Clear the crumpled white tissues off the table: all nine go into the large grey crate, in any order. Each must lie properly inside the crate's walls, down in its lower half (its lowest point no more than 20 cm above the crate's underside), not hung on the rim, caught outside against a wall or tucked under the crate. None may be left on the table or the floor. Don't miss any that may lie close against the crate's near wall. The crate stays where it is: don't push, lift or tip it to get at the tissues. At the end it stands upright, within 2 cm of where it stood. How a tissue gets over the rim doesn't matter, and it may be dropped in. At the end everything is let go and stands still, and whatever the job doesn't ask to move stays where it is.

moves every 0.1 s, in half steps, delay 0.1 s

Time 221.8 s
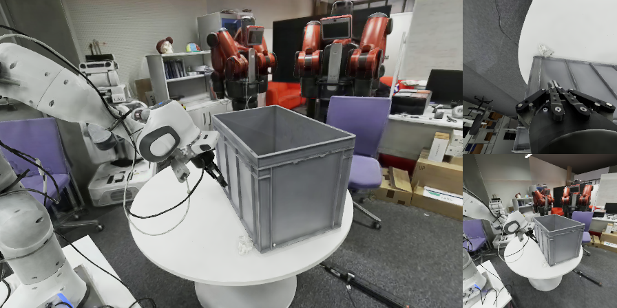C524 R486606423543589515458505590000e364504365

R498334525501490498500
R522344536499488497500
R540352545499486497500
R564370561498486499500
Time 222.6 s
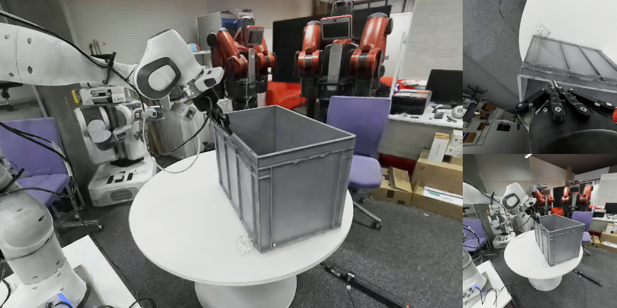C524 R496564433545587520450506586000e362504364

R581482560495492503500
R580484559497492501500
R580482559497492501500
R585478561500490500500
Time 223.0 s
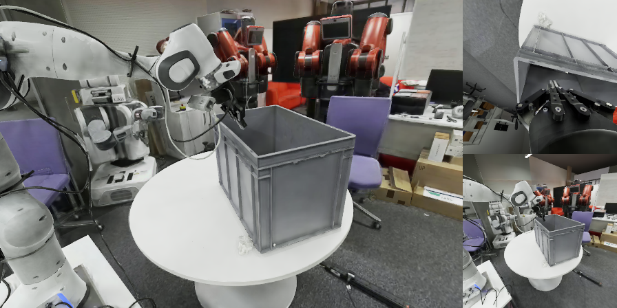C524 R508561440544588519448508585000e371506377

R574482551498492499500
R573488549498492499500
R567492547498494499500
R562492548500494500500
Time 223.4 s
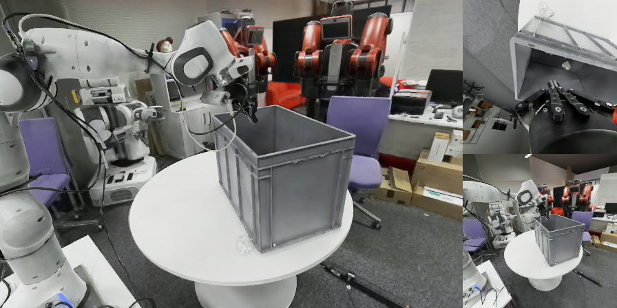C524 R518560446544588519447509584000e379510387

R555492545500494500500
R543492541502492501500
R536492539502492501500
R528492536502492501500
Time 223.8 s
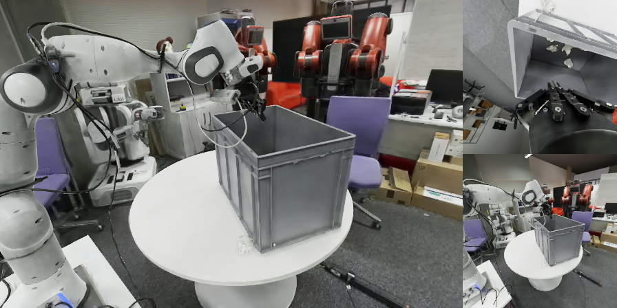C524 R525560449545588518448509585000e385514393

R524492535502492501500
R521492534504492501500
R521494534504492501500
R521494534504492501500
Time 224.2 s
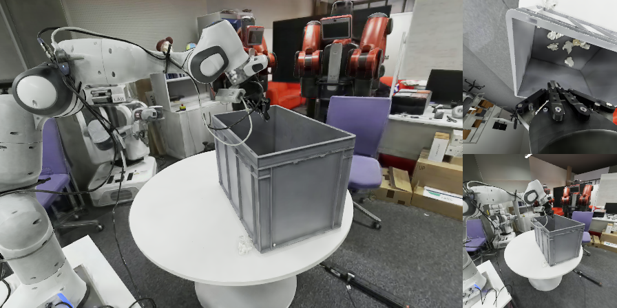C524 R529560450545588518448510585000e388517396

R519494533502492501500
R513494532502492501500
R507494530504492501500
R503494528504492501500
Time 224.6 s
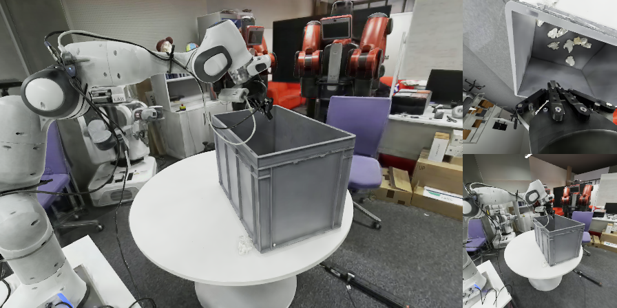C524 R531560451545588517448510585000e391519397

R500492527504492501500
R500492521502492501500
R499496515
R502500507
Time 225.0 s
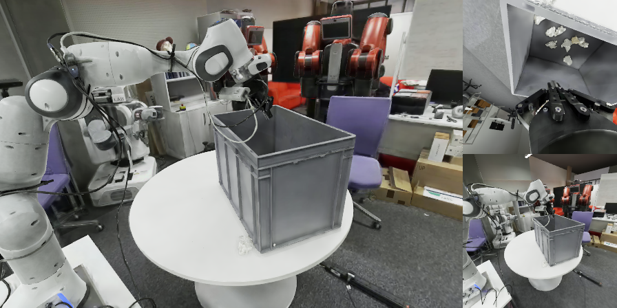C524 R531559454544588520445509583000e392520398

hold
hold
hold
hold
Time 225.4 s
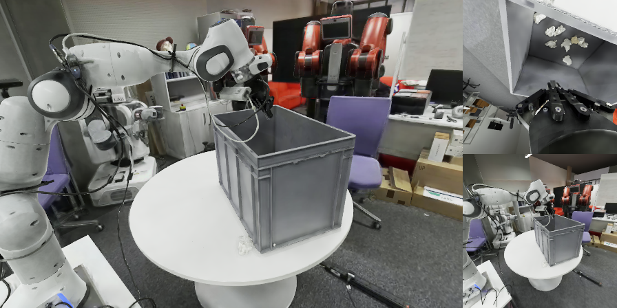C524 R532559455544588520444509583000e393520399

hold
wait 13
R475500486500500500540
R454500473500500500540
R429504458502500501540
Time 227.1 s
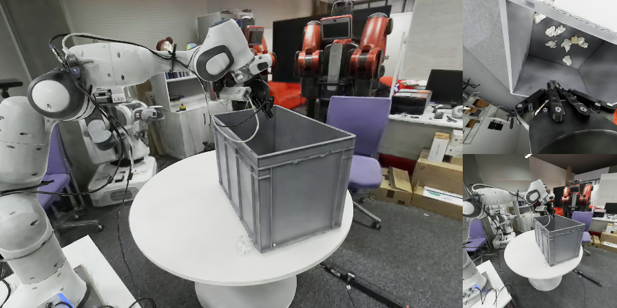C524 R531559455543588520444508583009e392519398

R410508446500500500540
R401514441500500500540
R396524437502502501540
R396532437502502501530
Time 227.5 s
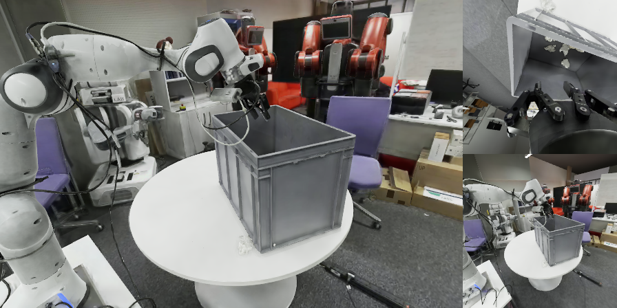C524 R522559449543588521443509582063e384513391

R396538437502502501517
R419532451
R422538454
R425544453
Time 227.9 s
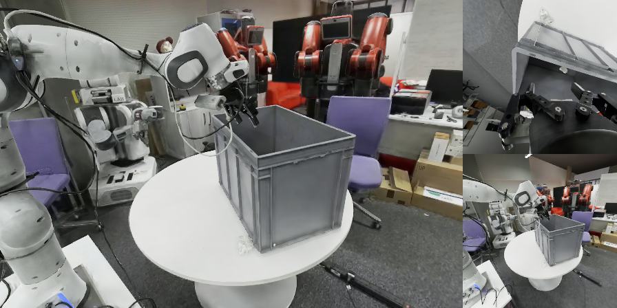C524 R511562441542588521442508581086e374507380

R420552449502502501500
R433542461
R434548464
R436554463
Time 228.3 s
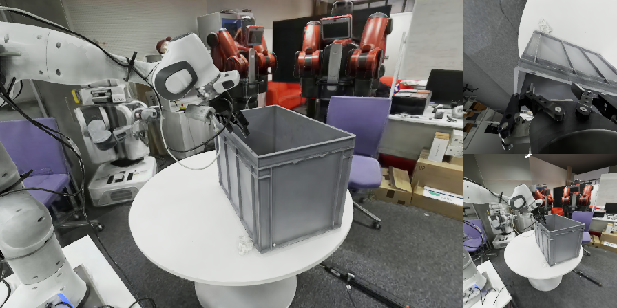C524 R503569435541589521442507581086e368505372

R433566459
R445554468
R450560467504502499500
R454566466
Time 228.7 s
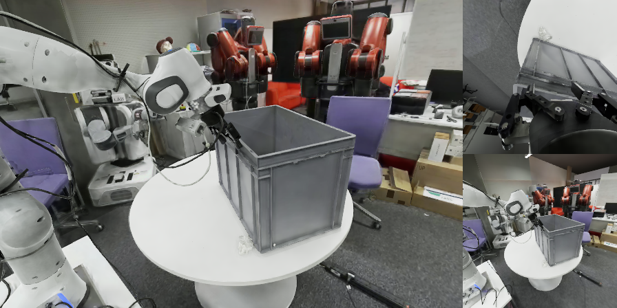C524 R496577430540589522442506581086e364504366

R456578461
R464562467
R470566469
R474570471501498498500
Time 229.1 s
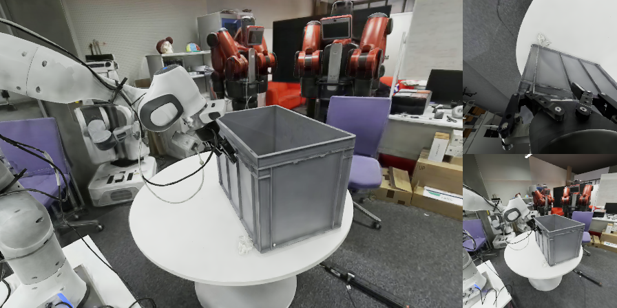C524 R491588427539589522443505582086e362504363

R476582469
R481566473
R488572477503496499500
R495580482
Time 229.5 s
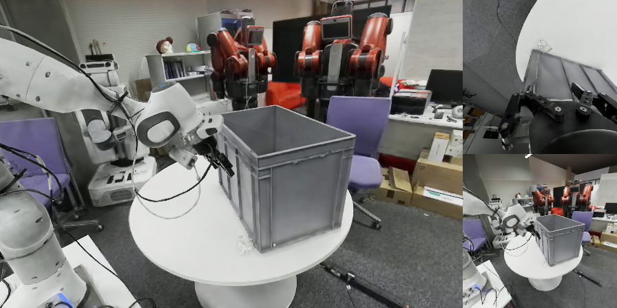C524 R488598423539589522442505581086e362504363

R501594484
R506578489
R509584490501500498500
R511588491
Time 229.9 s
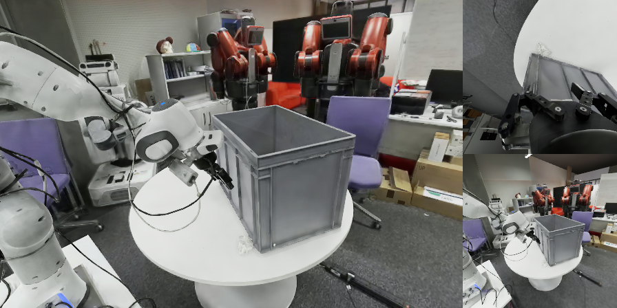C524 R487609421538589525441503580086e365504365

R513598487499498497500
R511580485
R514582483494500498500
R516586484
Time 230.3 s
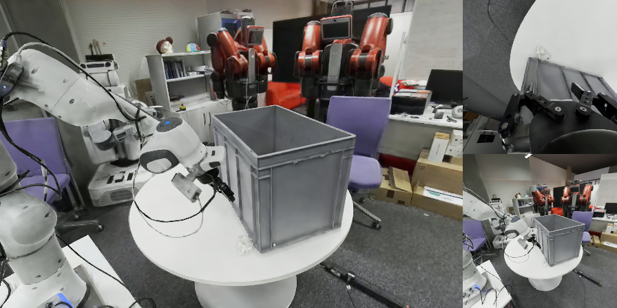C524 R487621420536589527440500580086e370505373

R521594481
R525572481491500495500
R529576482491500495500
R530582485492502498500
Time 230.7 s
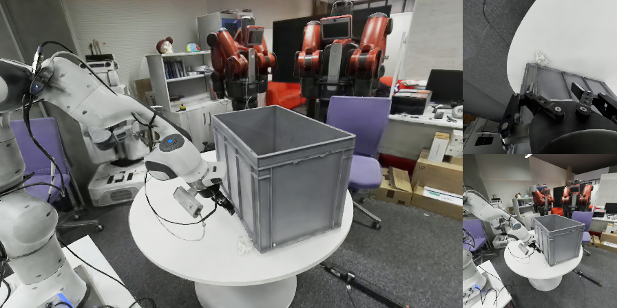C524 R486632419535589529439498579086e375508384

R531594481492502498500
R530576480492502498500
R528582484494500500500
R529586488
